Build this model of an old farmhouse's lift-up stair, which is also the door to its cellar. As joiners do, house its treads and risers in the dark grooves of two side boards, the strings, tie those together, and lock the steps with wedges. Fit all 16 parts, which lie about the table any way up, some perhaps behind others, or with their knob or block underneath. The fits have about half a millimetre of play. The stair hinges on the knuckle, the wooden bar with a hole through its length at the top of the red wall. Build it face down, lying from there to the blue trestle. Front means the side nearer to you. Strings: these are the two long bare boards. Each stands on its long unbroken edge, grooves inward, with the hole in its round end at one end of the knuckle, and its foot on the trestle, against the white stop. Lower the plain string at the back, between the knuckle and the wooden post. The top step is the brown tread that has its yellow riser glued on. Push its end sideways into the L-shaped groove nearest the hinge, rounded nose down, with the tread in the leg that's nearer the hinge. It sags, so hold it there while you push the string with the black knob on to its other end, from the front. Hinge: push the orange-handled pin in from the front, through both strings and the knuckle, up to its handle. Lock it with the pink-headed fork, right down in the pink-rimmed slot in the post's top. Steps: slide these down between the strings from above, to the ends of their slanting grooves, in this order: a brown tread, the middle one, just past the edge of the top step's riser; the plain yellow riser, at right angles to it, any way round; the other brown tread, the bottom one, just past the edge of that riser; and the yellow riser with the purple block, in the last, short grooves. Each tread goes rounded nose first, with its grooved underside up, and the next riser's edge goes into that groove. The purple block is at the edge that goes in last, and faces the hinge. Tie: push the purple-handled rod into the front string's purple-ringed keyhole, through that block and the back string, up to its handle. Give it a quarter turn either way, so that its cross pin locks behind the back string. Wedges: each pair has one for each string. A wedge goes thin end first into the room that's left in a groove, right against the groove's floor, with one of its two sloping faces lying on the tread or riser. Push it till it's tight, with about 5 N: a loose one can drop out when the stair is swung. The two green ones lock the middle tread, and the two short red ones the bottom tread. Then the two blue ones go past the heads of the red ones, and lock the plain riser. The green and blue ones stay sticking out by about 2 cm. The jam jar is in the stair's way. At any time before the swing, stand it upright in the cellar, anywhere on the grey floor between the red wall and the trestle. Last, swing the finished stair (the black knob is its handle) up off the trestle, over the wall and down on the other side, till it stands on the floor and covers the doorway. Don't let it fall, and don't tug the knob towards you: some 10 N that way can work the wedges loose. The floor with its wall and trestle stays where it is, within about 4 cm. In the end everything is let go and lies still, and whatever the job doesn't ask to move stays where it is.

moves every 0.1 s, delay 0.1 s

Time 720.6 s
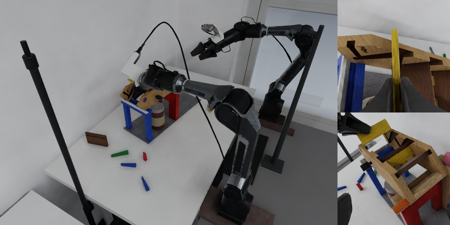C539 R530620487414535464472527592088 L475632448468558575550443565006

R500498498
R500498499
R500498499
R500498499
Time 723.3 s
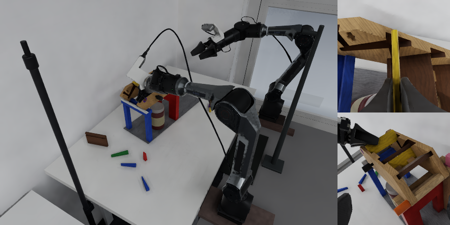C539 R530619486414534463472528592088 L479638452468557576551443564006

L500503501
L500503501
L501503501
L500503501
L500503501
L500503500
L500503500
L500503500
L500503501
L500503501
L500502500
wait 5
L500501500499501500514
L500501500499501500507
hold
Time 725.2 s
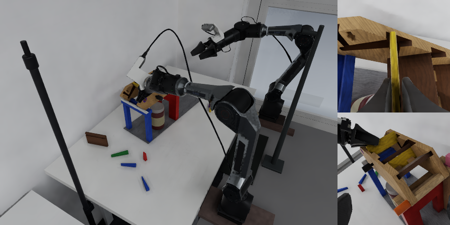C539 R530619486414534463472528592088 L479638452468557576551443564015

L501502500
hold
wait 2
L502499497
L503497494
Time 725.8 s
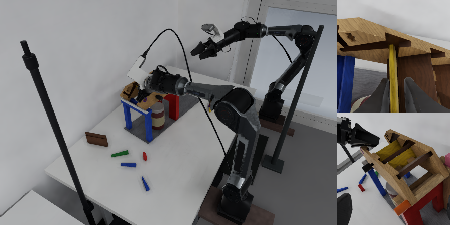C539 R530619486414534463472528592088 L479638452469557576552443564013

L504496492
L505494490
L506490486
L506487482
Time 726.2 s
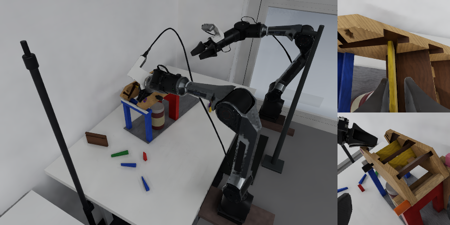C539 R530619486414534463472528592088 L480638451470558576553444564013

L507485480
L507485479
L505490485
L502495491
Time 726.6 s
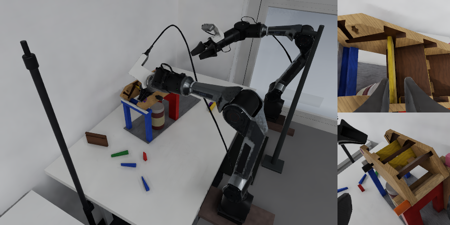C539 R530619486414534463472528592088 L482633445470558576553444564013

L501499495
L500500496
L500500497
L499499497
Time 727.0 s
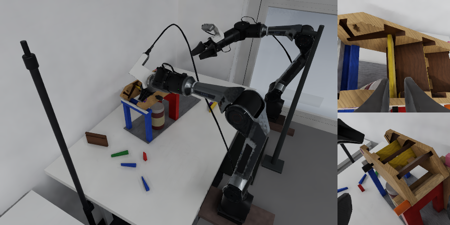C539 R530619486414534463472528592088 L483633445470558576553444564013

L499499497
L499499497
L499499497
L499499497
L500499498
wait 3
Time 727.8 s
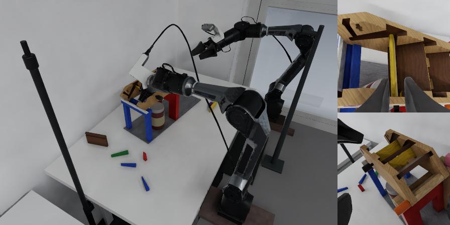C539 R530619486414534463472528592088 L483633444470558576553444564013

hold
L492499495497499503520
L483498491494499507520
L473496485490498511511
L465495481487497514500
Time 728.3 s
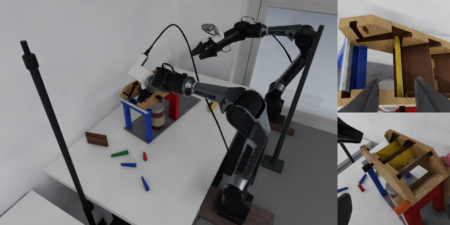C539 R530619486414534463472528592088 L479632441466560573555450567032

L461495477485496514500
L459495475484495514500
L467495480487496511500
L467494479487495511500
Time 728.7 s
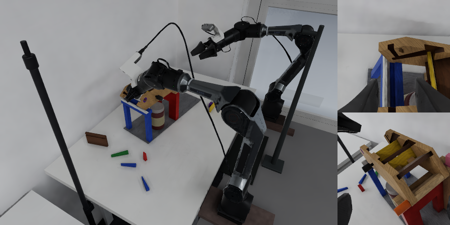C539 R530619486414534463472528592088 L469631435456564563557467575032

L465492477487495512500
L467491478488495512500
L464492476487494512500
L461492474487493512500
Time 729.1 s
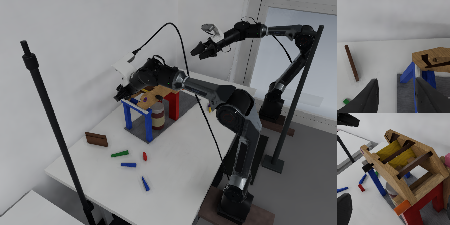C539 R530619486414534463472528592088 L460630428447567552557482580032

L463493476488493511500
L462502479489491508500
L460510484489490506500
L460515486490490505500
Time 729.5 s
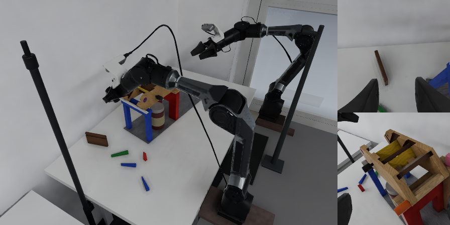C539 R530619486414534463472528592088 L450632421440569540551496586032

L466522493492491502500
L473526499495493500500
L477526503497494500500
L482516503497496501500
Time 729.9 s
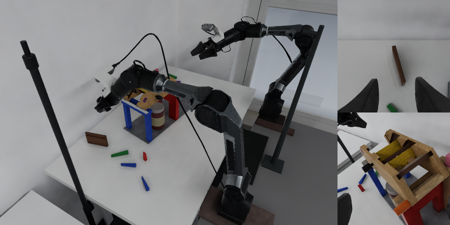C539 R530619486414534463472528592088 L441645419441576528542499591032

L485509505498497503500
L487504506498498504500
L489504506499498504500
L489502506499498504500
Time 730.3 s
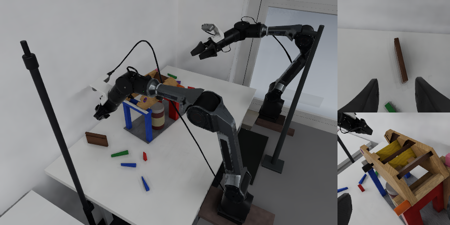C539 R530619486414534463472528592088 L439651420443579525538499592032

L490499505499499505500
L491497505498500505500
L491495504498500506500
L491494504499500506500
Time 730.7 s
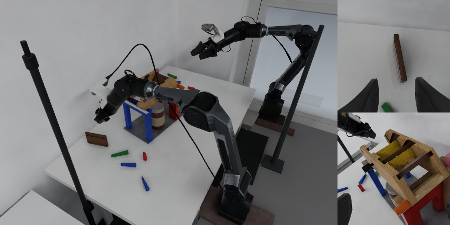C539 R530619486414534463472528592088 L439656421445580523536498593032

L491494504499500506500
L491494504499500506500
L492492504498501506500
L493488503498501506500
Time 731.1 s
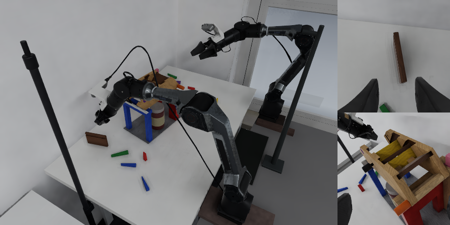C539 R530619486414534463472528592088 L438659422446581523535497594032

L493486502498501507500
L494485501498501507500
L494486501498502507500
L494486501498502507500
